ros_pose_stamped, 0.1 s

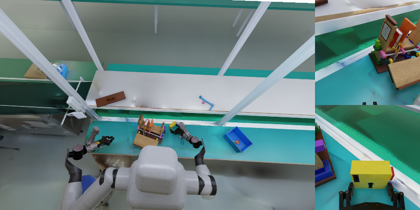R 435 -140 23, 62 61 -50, 70 -72 -1, 69. L 268 365 163, 56 -55 -62, -58 -79 18, 14. Camera 12 8 1196, 49 1 -87, 6 -100 2
right_pose: {position: {x: 0.4350, y: -0.1402, z: 0.0230}, orientation: {x: -0.802, y: -0.324, z: -0.464, w: 0.191}}
right_gripper: {position: 0.0686}
left_pose: {position: {x: 0.2682, y: 0.3645, z: 0.1632}, orientation: {x: 0.867, y: -0.242, z: 0.382, w: 0.210}}
left_gripper: {position: 0.0142}

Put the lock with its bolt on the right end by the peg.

right_pose: {position: {x: 0.4380, y: -0.1362, z: 0.0211}, orientation: {x: -0.801, y: -0.326, z: -0.465, w: 0.192}}
right_gripper: {position: 0.0694}
left_pose: {position: {x: 0.2682, y: 0.3647, z: 0.1633}, orientation: {x: 0.867, y: -0.243, z: 0.382, w: 0.209}}
left_gripper: {position: 0.0141}
